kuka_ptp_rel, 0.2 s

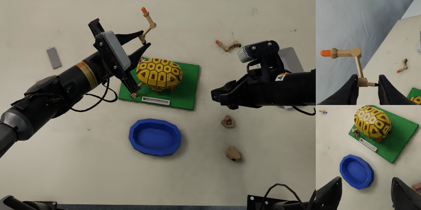R joints 7 70 -54 37 61 -25, 253 -145 243, 28 56 -78, 39 -81 -45, 58. L joints -25 84 -47 52 -29 -13, 354 37 279, 66 -72 -22, -71 -50 -49, 23. Camera 7 -7 865, 33 1 -94, 0 -100 -1

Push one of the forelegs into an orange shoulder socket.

R: PTP_REL {A1 3.49, A2 3.06, A3 -3.06, A4 9.79, A5 1.75, A6 -6.04}
R: GRIP(47.4)
L: PTP_REL {A1 4.00, A2 -6.84, A3 7.84, A4 9.74, A5 -7.73, A6 -1.40}
L: GRIP(13.4)
